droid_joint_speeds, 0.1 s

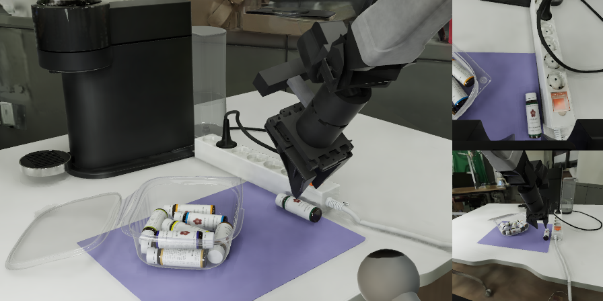R joints -18 124 83 -9 -4 -17, 490 -158 67, 62 -12 -77, -3 -99 14, 37. Camera -28 394 421, 74 -57 -37, -61 -79 0

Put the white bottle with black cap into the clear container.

[0.00, 0.05, 0.01, 0.05, 0.03, 0.03, 0.51]
